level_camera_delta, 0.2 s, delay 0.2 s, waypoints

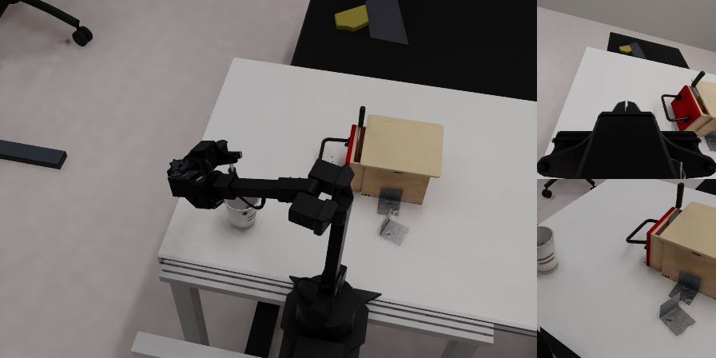R -93 896 772, 31 42 85, 94 -25 -22, 2. Camera 1118, -1 79 62, 100 1 0

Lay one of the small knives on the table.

R498496510472468477498
